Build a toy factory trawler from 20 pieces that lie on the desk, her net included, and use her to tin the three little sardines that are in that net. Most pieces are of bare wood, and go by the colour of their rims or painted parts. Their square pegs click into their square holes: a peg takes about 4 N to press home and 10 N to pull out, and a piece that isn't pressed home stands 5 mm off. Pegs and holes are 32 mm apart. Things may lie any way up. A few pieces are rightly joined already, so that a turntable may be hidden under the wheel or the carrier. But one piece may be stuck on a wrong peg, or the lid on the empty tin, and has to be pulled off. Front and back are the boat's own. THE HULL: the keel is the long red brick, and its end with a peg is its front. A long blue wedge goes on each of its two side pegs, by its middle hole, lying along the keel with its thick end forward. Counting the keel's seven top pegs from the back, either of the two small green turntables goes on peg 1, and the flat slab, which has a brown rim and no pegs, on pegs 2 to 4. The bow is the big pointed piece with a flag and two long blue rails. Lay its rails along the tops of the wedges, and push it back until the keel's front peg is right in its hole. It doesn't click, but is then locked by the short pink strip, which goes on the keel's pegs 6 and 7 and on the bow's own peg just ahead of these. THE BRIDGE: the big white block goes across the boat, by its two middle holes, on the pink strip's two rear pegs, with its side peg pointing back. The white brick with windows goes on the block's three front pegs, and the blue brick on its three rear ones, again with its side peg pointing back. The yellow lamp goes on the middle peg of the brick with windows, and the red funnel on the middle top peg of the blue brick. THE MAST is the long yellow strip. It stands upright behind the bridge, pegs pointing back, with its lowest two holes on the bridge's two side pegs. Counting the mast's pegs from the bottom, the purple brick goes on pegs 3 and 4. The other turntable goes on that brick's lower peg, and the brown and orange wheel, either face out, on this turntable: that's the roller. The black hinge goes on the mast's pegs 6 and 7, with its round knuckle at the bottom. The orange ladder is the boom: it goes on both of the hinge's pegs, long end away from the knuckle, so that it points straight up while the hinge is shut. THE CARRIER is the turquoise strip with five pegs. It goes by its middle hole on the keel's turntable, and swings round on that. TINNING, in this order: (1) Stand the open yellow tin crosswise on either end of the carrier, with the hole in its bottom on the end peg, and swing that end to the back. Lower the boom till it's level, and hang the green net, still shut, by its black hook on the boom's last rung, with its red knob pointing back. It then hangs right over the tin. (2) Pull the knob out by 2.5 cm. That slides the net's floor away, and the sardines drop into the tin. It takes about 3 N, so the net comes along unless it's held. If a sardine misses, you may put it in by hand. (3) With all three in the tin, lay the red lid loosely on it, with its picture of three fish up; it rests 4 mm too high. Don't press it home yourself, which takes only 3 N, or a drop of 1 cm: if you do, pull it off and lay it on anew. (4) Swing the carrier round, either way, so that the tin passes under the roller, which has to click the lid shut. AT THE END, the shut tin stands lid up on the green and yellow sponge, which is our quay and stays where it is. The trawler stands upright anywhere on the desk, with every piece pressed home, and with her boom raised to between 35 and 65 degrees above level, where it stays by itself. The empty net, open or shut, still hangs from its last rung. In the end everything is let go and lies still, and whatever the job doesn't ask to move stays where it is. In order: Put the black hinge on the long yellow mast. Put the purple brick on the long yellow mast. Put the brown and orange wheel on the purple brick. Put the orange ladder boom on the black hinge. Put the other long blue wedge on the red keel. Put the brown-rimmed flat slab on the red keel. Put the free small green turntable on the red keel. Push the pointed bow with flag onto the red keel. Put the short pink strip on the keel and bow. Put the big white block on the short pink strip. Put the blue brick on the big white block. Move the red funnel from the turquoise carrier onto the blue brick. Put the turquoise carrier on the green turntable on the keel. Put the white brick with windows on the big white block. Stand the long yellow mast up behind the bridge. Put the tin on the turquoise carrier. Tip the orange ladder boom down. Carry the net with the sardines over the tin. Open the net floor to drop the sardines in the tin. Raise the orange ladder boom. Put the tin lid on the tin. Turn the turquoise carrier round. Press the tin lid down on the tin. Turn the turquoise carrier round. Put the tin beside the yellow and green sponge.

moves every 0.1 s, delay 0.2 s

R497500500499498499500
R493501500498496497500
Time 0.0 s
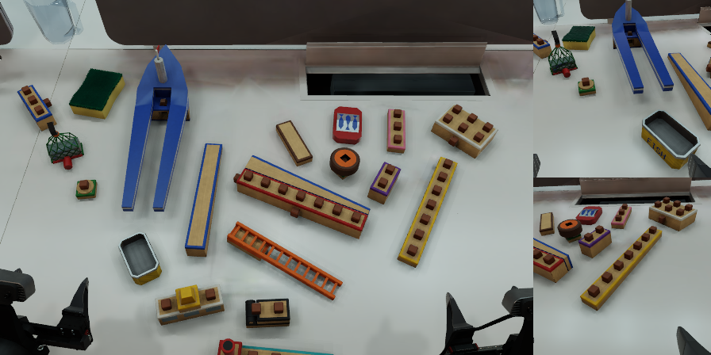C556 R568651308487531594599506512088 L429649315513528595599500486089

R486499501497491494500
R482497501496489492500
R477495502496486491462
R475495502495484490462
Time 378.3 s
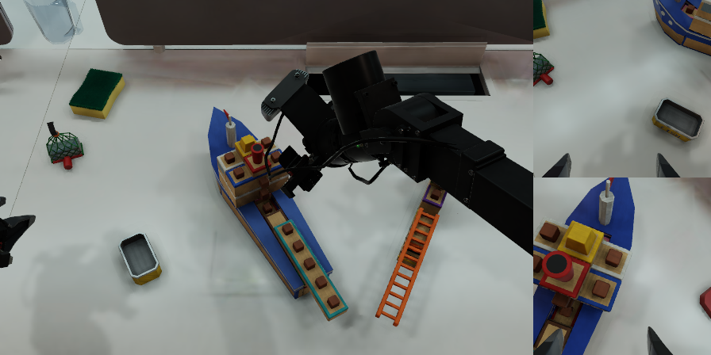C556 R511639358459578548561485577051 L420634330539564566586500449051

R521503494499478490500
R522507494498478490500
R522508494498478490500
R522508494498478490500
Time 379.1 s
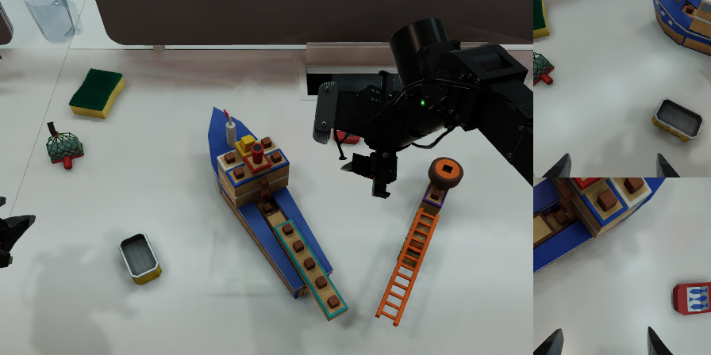C556 R530639357461588527507474596051 L420634330539564566586500449051

R522509494497478491500
R522510494497479491500
R523510494498479490500
R523511495498479490500
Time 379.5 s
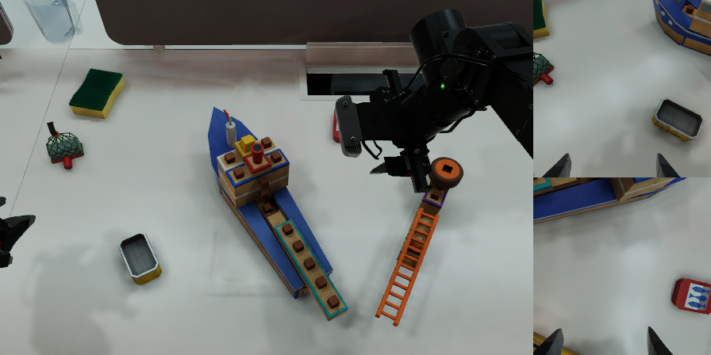C556 R538640356467593517479475595051 L420634330539564566586500449051

R524511495497479490500
R524512495497479490500
R524512495497479490500
R523512495497479490500
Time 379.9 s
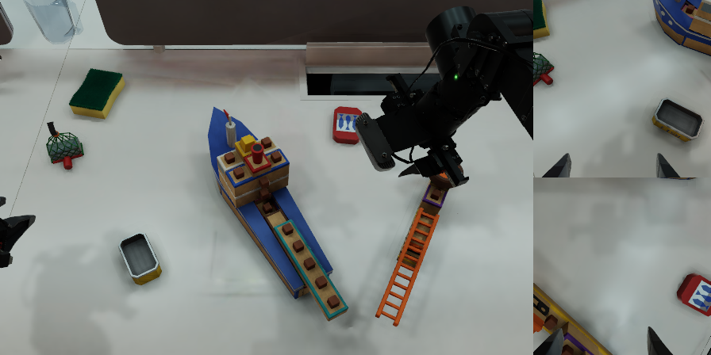C556 R546643356475596511456479587051 L420634330539564566586500449051

R523513495497479490500
R523514495497479490500
R524515496497479491500
R523516496497480491500
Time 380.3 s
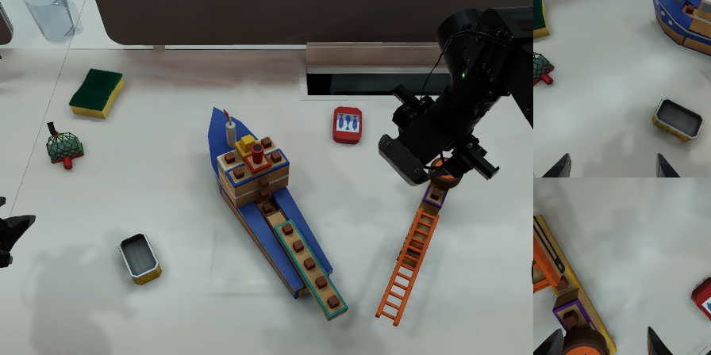C556 R555646356485599505433486573051 L420634330539564566586500449051

R522517496497481491500
R514513496497488494500
R511513497498491495500
R511513497498492496500
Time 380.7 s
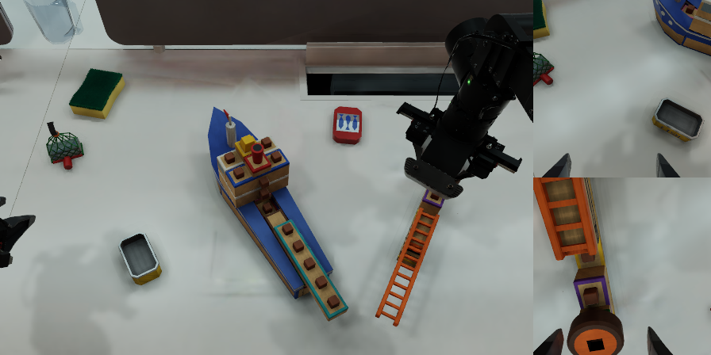C556 R563650356496600503417495556051 L420634330539564566586500449051

R512512498498492496500
R508507498499495497500
R504508497498497499500
R501509496
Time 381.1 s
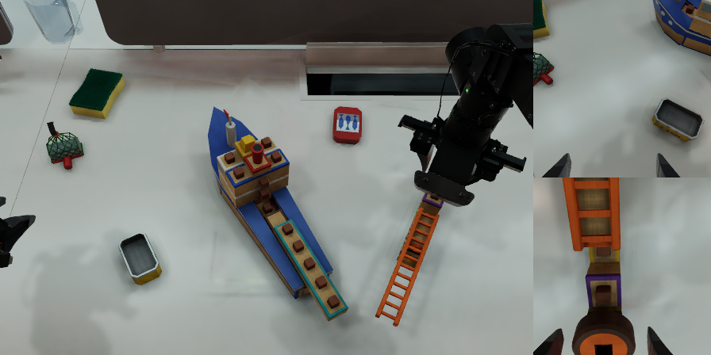C556 R566653356501600503412499547051 L420634330539564566586500449051

R500510496
R500510496
R498506496
R496503495497501501500
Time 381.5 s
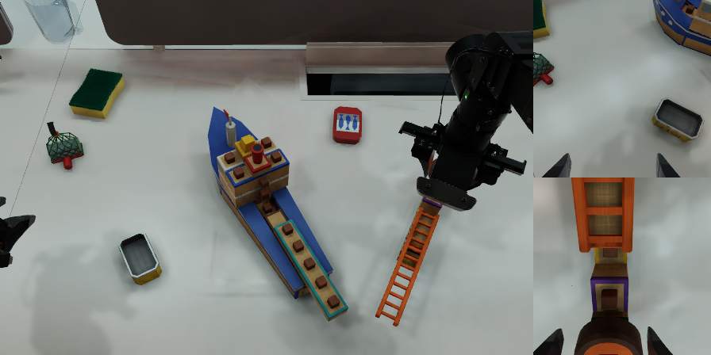C556 R567656356502600502411501546051 L420634330539564566586500449051

R497502494497501501500
R497502495498501501500
R499502495497501501500
R499502495
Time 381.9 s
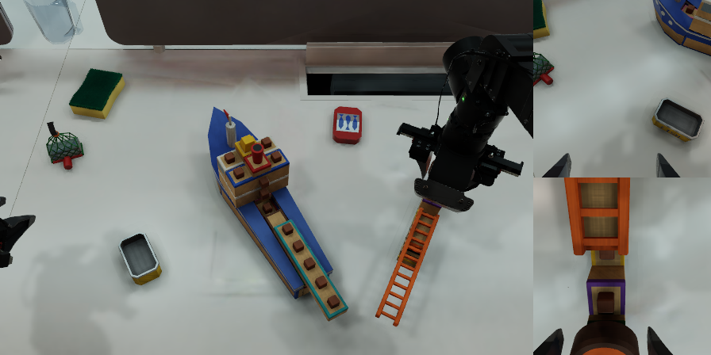C556 R567657356502600502411500545051 L420634330539564566586500449051

R499501495
R499503495497501501500
R499503495497501501500
R499503495497501501500
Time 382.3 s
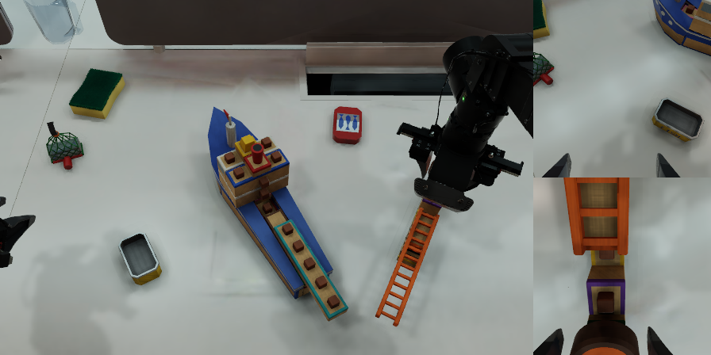C556 R567657356502600503411500546051 L420634330539564566586500449051

R499503495497501501500
R499503495497501501500
R499502496
R500502497
R500501499
hold
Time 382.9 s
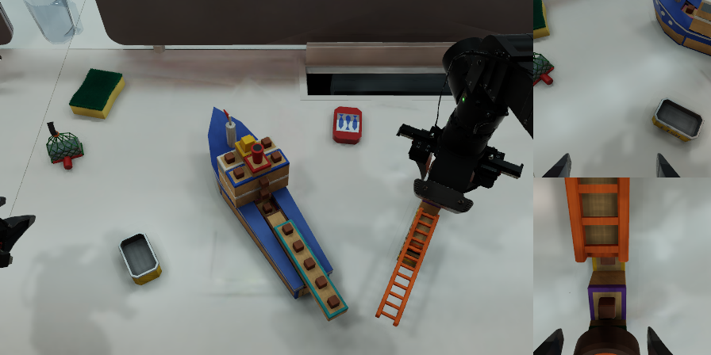C556 R566657355501600501411500546051 L420634330539564566586500449051

hold
R500502499
R500502499
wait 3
R500507499
R499512499
R499518500
R499520501
R499517501
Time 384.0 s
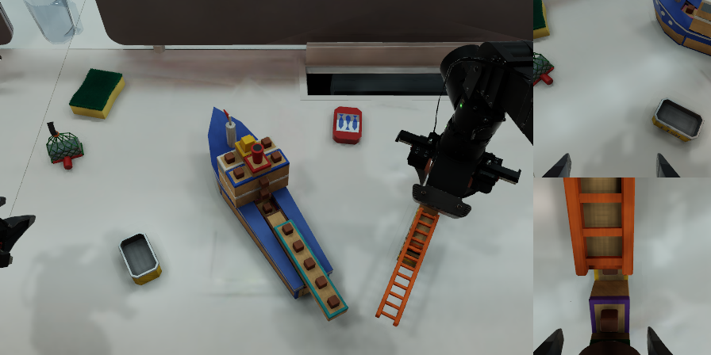C556 R566660354501600499412501547051 L420634330539564566586500449051

R499513503
R499511503
R499510503
R499509502501499500500
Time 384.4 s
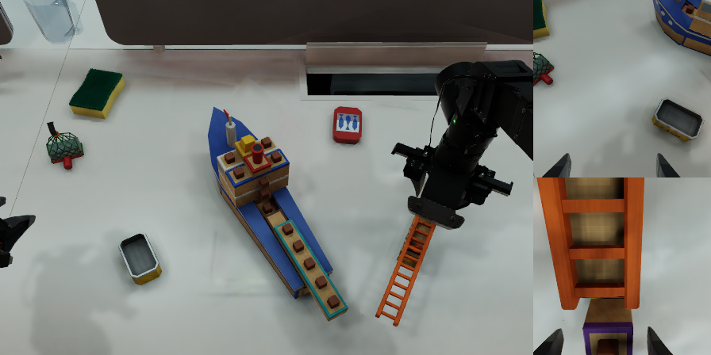C556 R566667354501600499412501547051 L420634330539564566586500449051

R499507501
R499507501
R499507502
R499505502
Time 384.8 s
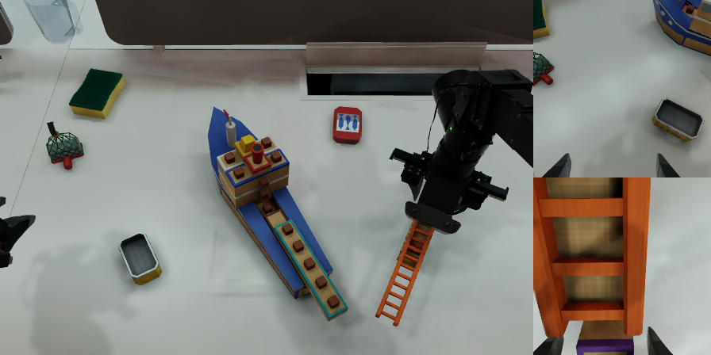C556 R566670354501600500412501547051 L420634330539564566586500449051

R499501501
R499498500
R499498500501500500460
R499499500501500500460
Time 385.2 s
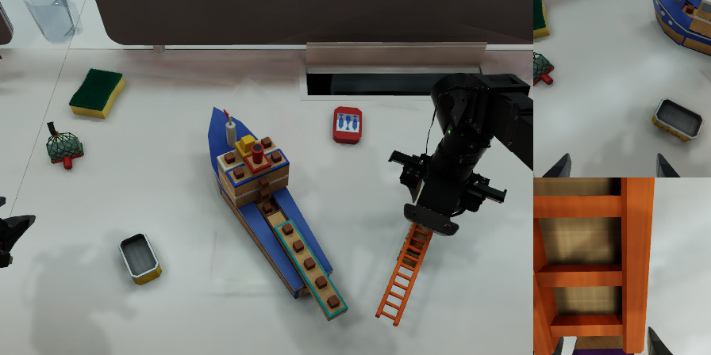C556 R566671354501600500412501547051 L420634330539564566586500449051

R499498501501499500462
R499497501501499499469
R499497501501499499469
R499497501501499499469
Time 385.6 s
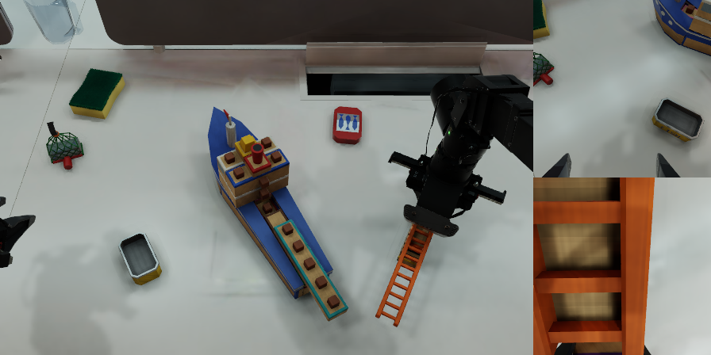C556 R566672354500600500412501547031 L420634330539564566586500449051

R499497501
R499497501
R499498501
R500498501
R500498501
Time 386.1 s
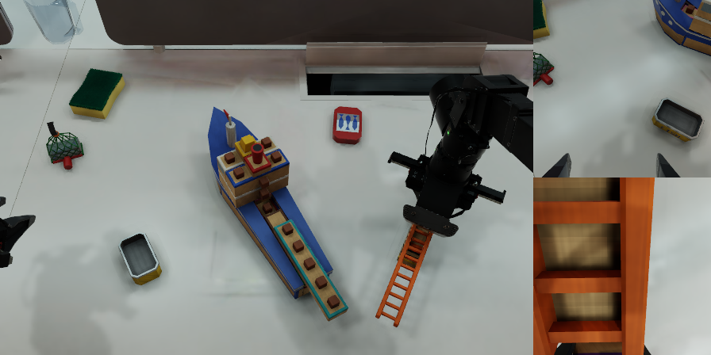C556 R566672354501600500411501546031 L420634330539564566586500449051

R500498501
R499498501
R499498501
R500498501
R500498501
R500498501
R500498501
R500498501
R500498501
R500498501
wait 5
R500491500 L507502503501502499500
R500484500 L514504505502504498500
R498473499500502502490 L524508510504506496538
R497468497499503503490 L531510514505508495538
R497474496499503503490 L526507512505507495524
R494480494498505506490 L526506513506507495506
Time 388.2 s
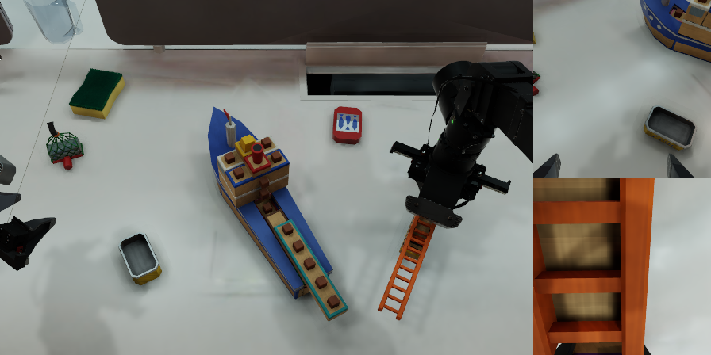C556 R566664355501600502411500546031 L426637332545561565583499444073

R491483494498508510490 L530508514506508495500
R488481494499510512490 L535510515506509494500
R491487496499507509490 L523504511505505496500
R491489497499507508490 L523503512505506496500
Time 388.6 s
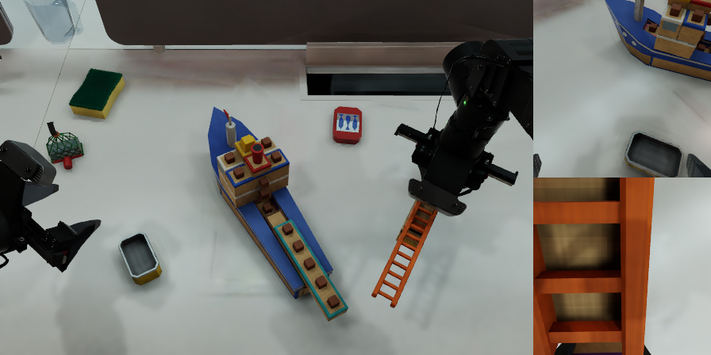C556 R563656354493600501415494552031 L437641337555555563576498435088

R488489496499509510490 L528506514506507495500
R486485495499510512490 L535511514506509494500
R490489497499508509490 L523504510505506496500
R490492496498508509490 L523503511506506496500
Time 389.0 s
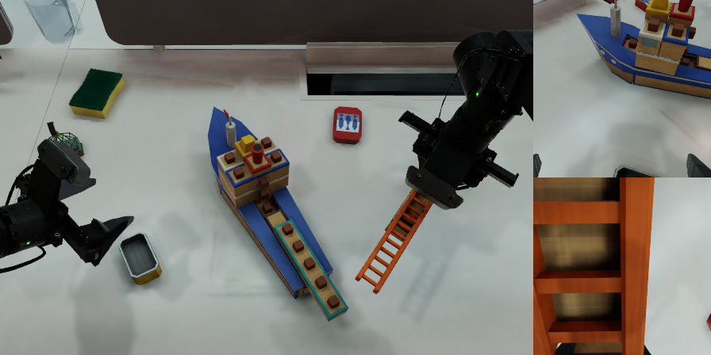C556 R560651353484599503421485559031 L447645341563549560570497429088

R488491496499509511490 L529506513506508495500
R485487496499510513490 L536509514506509494500
R488491498499507510490 L524503510505506496500
R488492498499507510490 L523501511506506495500
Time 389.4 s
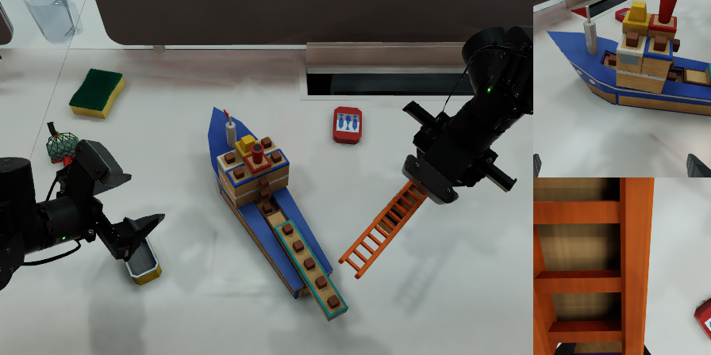C556 R556647352473596505430477567031 L459650345572542556562497422088

R487491497499509512490 L529503514507508495500
R485489497500510514490 L533506513507509494500
R481487498500512516490 L534503514507509493500
R479485498500514518490 L536502514507510493500
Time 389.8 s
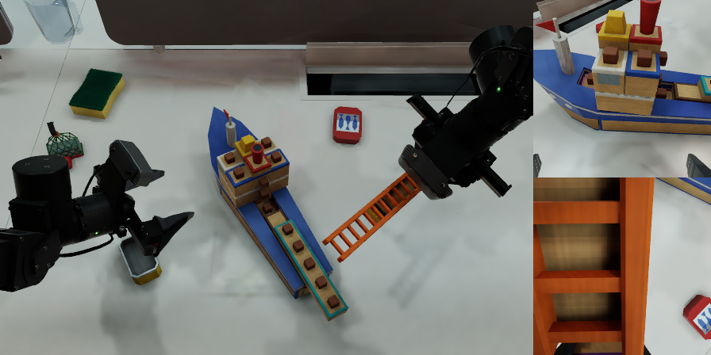C556 R553644350465593507438471573031 L468653349578536552556498417088

R477484497500515520490 L529501510506508494500
R476483497500515521490 L520500507505506496500
R476484499499515521490 L507498505504502498500
R476484499500515521490 L501498502502500500500
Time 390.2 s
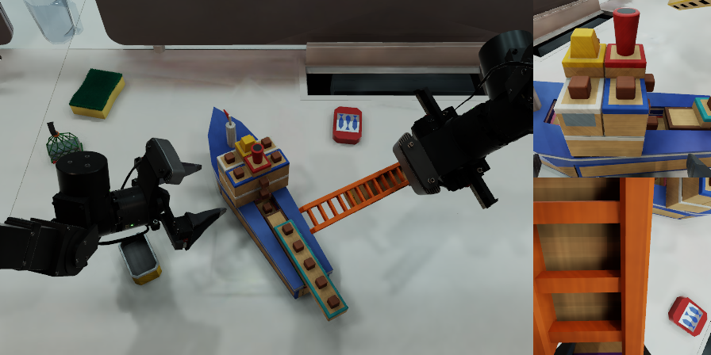C556 R547640348451586514457461581031 L479655353585527545547500412088

R475485499500515522490 L499499501
R475484499500514522490
R476483500500514522490
R476483500501514521490
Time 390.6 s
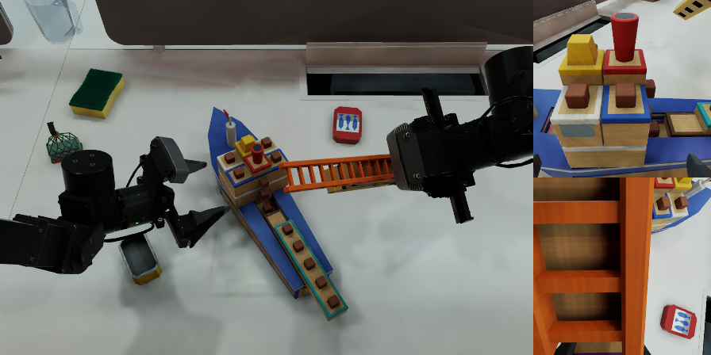C556 R540636346436572527485455588031 L480655354586526544546501411088

R476483500501514521490
R476483500501514522490
R477483501501513522490
R477483501502513521490
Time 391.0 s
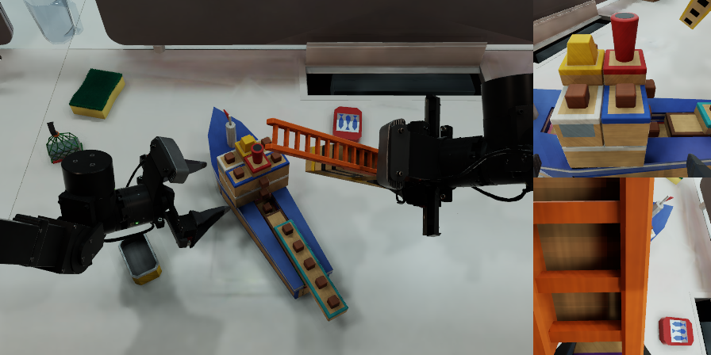C556 R532632345429558540512454588031 L480655354586526544546501411088

R478483501502513521490
R479484502502514520490
R480484503502515520490
R480484502503515520490
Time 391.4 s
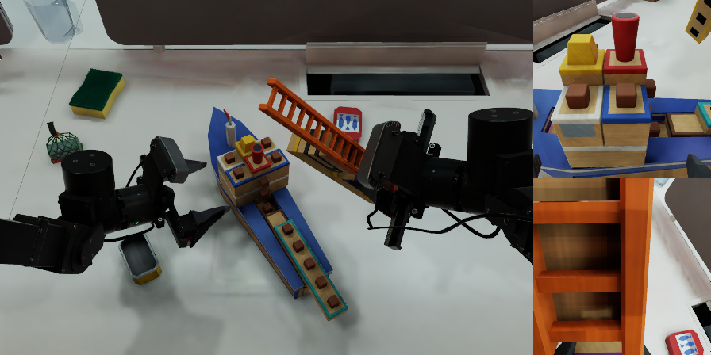C556 R525630343426542553537460584031 L480655354586526545546501411088

R481484502503515520490
R482484503503515520490
R482485503503515520490
R483486503504516520490
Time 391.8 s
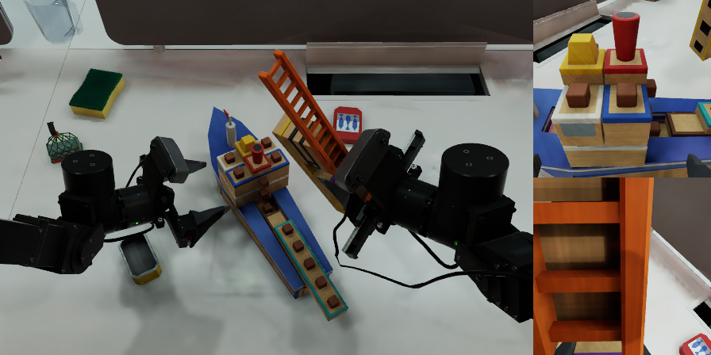C556 R517629342430528566559470575031 L480655354586526545546501411088

R483489504504516520490
R483490504503516521490
R484492504503515521490
R485494504504515520490
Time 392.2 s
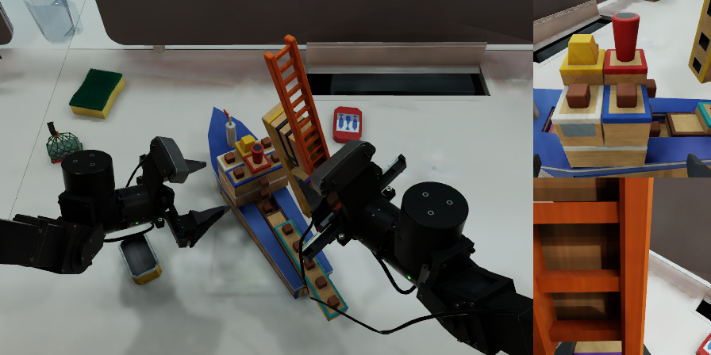C556 R510629341440515578577483562031 L480655354586526545546501411088

R492493504504510514490
R496494505504507511490
R497496506504505510490
R494499505503504509490
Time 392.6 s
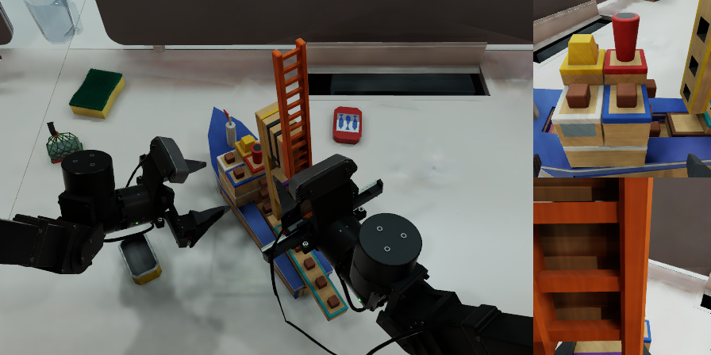C556 R506630342449506586586494551031 L480655354586526545546501411088

R495496504503503508490
R497493504504502507490
R498494505504502506490
R498496505504501505490
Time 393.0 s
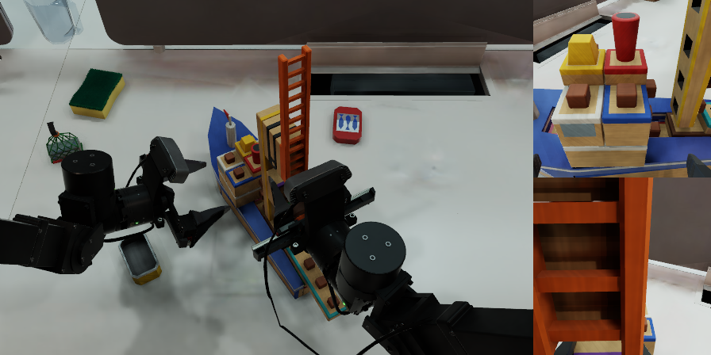C556 R504634343452505588588497548031 L480655354586526545546501411088

R498496504504500505490
R499494503504500504490
R500491502504499503490
R500490502503499503490
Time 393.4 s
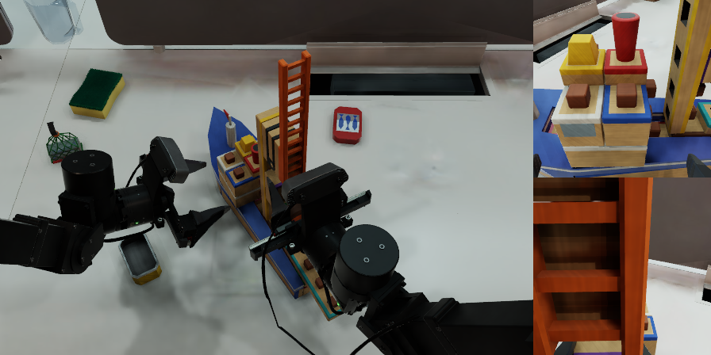C556 R503636344453504588588498547031 L480655354586526545546501411088

R500490501503500503490
R500491501503500503490
R499491501503500503490
R499491501503500503490
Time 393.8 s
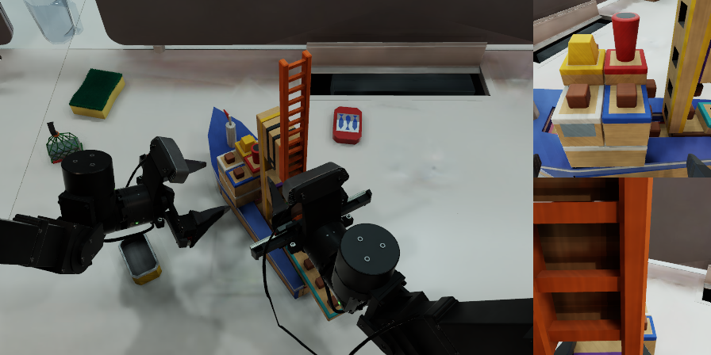C556 R503636345453504588588498547031 L480655354586526545546501411088

R500491501503500503490
R500491501503500503490
R500491501503500503490
R500491501503500503490
R500490501504500503490
R500491501503500503490
R499494500502500502490
R499497500
R500497500
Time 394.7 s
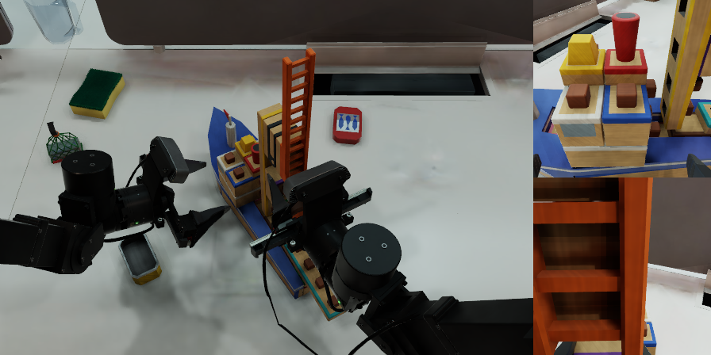C556 R503635345453502588588499547031 L480655354586526545546501411088

R500497500
R500497500
R500497500
R500497500
R500497500
R500498500
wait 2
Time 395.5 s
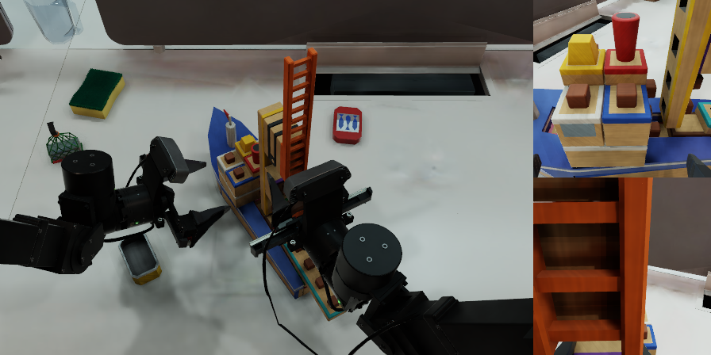C556 R503634345453501588588499547031 L480655354586526545546501411088

R500502501
R499504501501500501490
R499506502
R499507502500500502490
R499505503
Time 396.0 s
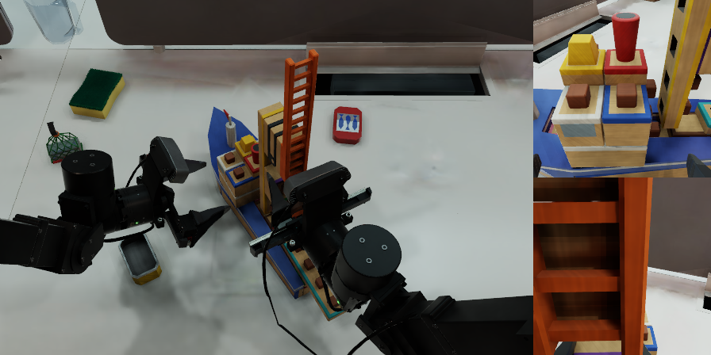C556 R503635345453499588588499547031 L480655354586526545546501411088

R498503504
R499501503
hold
hold
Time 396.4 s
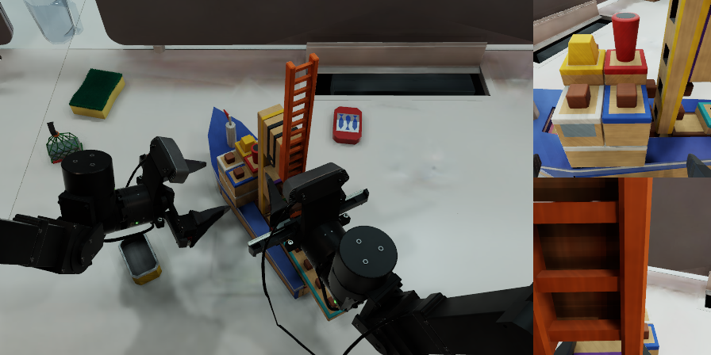C556 R503636346453499588588500547031 L480655354586526545546501411088

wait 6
R500501500
hold
hold
hold
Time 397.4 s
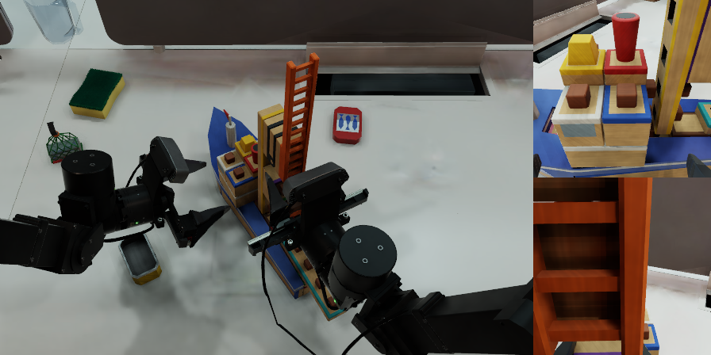C556 R503636346453499588588501547031 L480655354586526545546501411088

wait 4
R499500500
R499501501500500499490
R499501502
R498500503
R498500503
R498501503
R498500503
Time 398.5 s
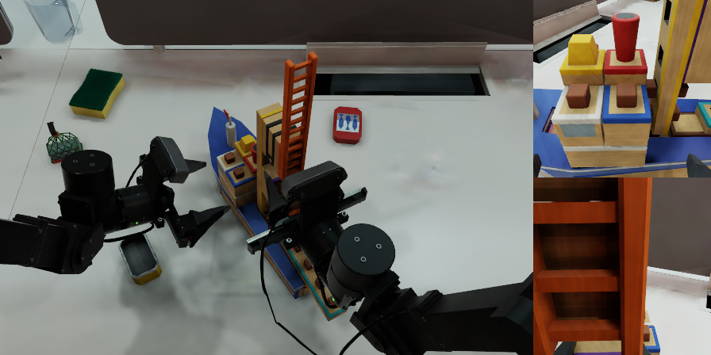C556 R502636347453499588588500547031 L480655354586526545546501411088

R498500503
R498500503
R498500503
R498500503
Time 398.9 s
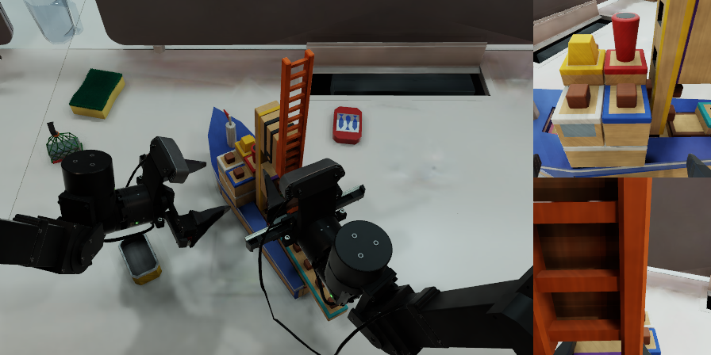C556 R502636348453499588588500547031 L480655354586526545546501411088

R498500503
R499500502
R500500501
R500500500
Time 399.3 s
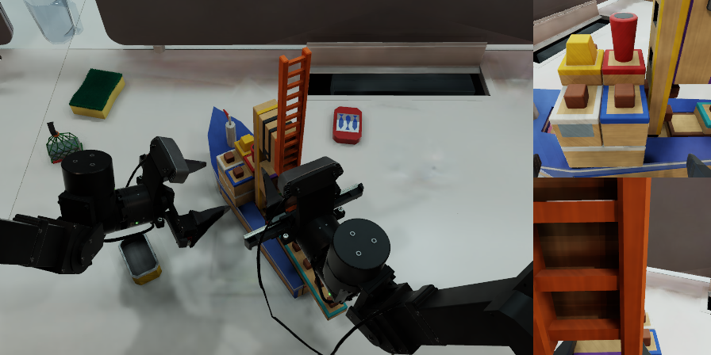C556 R501636349453499588588500547031 L480655354586526545546501411088

R500500499
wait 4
L505500503
L509501507501500501500
L514503509
L516506508
L517507506
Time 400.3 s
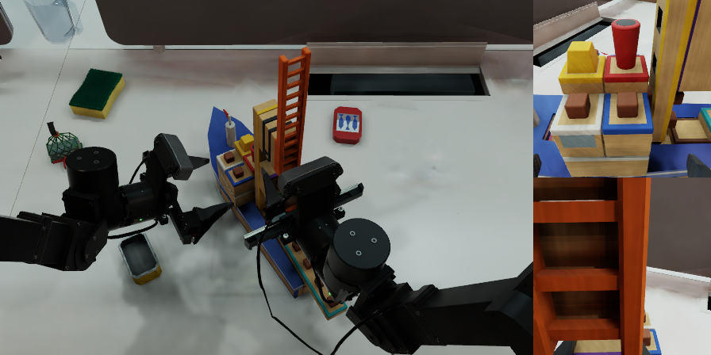C556 R501636349453499588588500547031 L482655356585526545546502411088

L518506505
L518506506
L517505507
L510503505
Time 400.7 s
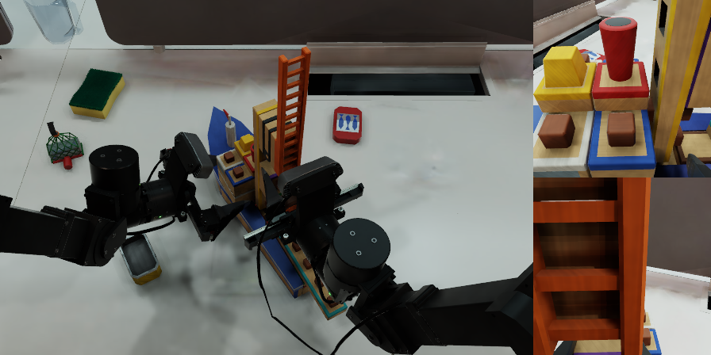C556 R502636349453499588588500547031 L489657358585526545546503411088

L509503504
L509504505
L510504505
L508503504
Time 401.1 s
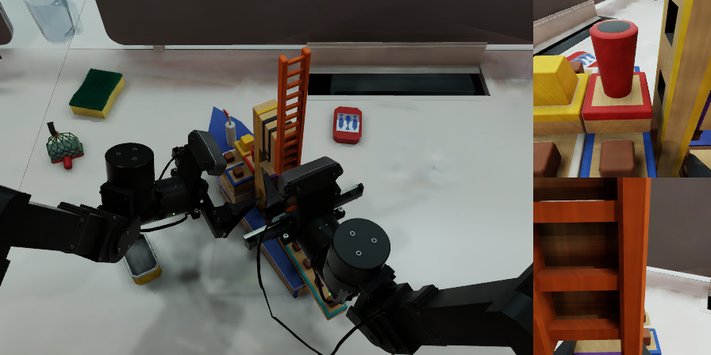C556 R502636349453499588588500547031 L493658360585526545546503411088

L508503504
L506503502
L503502501
R499500501 L501501501499500499460
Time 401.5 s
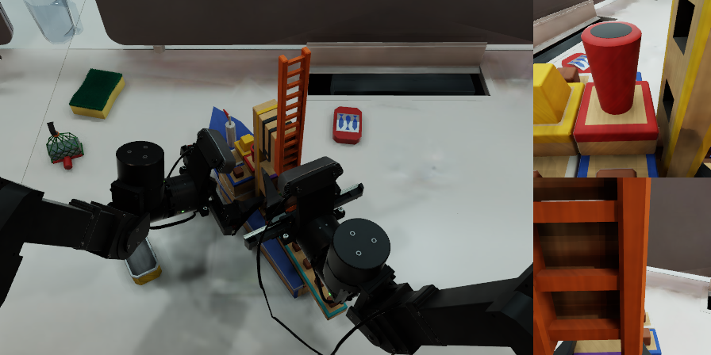C556 R502636349453499588588500547031 L495659361585526545546503411088

R499499503 L501501501499500499460
R498499503 L500501502499501499460
R498500504 L499501504500500500460
R498499504 L499501504500500500460
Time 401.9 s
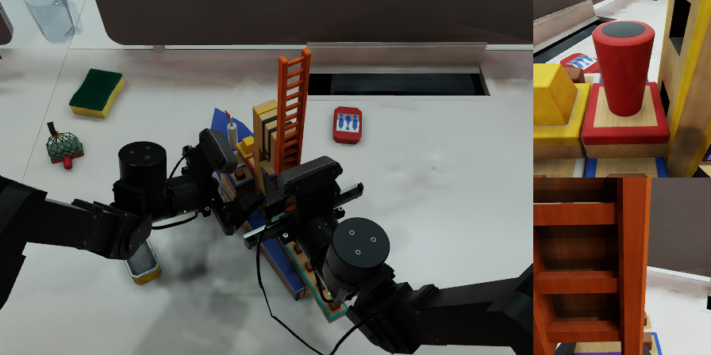C556 R501636349453500588588500547031 L496659361586526545546503411079

R498499503 L499501503499500500460
R498499502 L499501502
R498500502 L499501502
R499500502 L499501502
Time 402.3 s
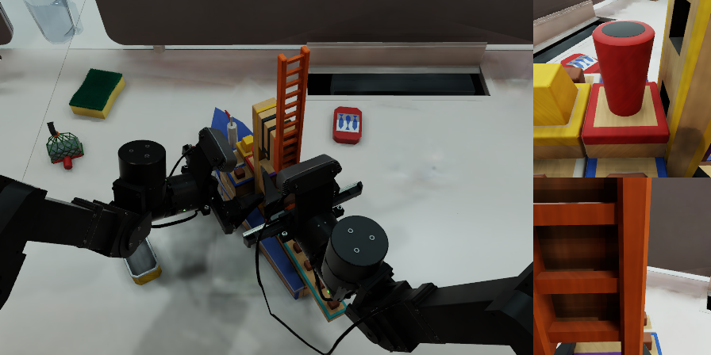C556 R501636349454500589589500546031 L495659361586526545546503411079

R499499502 L499501502
R498499501 L499501502
R499500502 L500501502
R499500502 L500501502
R498499501 L499501502
R498499501 L499501501
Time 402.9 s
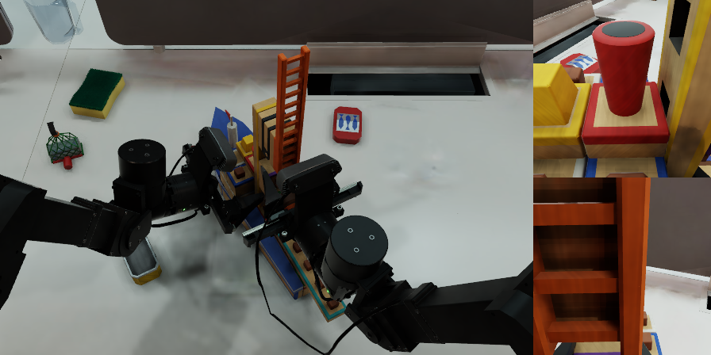C556 R501636349454500589589500546031 L495659362586526544545503411079

hold
L499501501
R498500501 L499501502
L499501501
L500501501
hold
R499500500500499501521 L500501501500500500514
R499499500500499501521 L500501501500500500510
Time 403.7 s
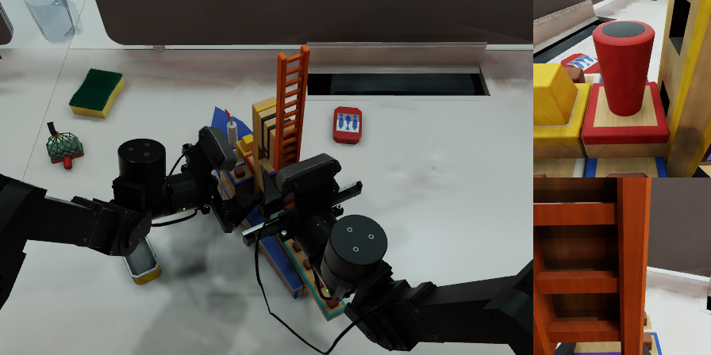C556 R501636350454500589589500546031 L495659362586526544545503411079

R499500500500499500518 L500501500500499500509
R503506501 L501501499
R504506501 L502501498
R504506501498502499500 L502501498
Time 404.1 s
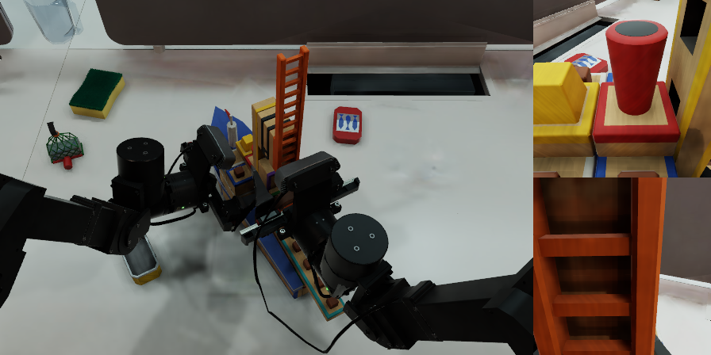C556 R500634349451497587587501549050 L495659363585526545546503411088

R504507501498502499500 L502501498
R503507501498502499500 L502501498
R503507501498502498500 L502501498
R503508501498502498500 L502501498
R503508501498502498500 L501501498
